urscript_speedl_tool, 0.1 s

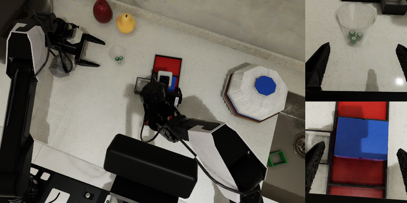R 44 717 255, 12 66 74, 99 1 -17, 97. L -188 727 393, 94 31 -14, -14 -1 -99, 87. Camera 781, 1 96 28, 100 -1 0

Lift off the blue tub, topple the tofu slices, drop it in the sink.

speedl(in_tool([0.012, -0.005, 0.064, 0.00, 0.00, 0.00]), a=5) # right
rq_move(8) # right
speedl(in_tool([0.000, 0.000, 0.000, 0.00, 0.00, 0.00]), a=5) # left
rq_move(33) # left
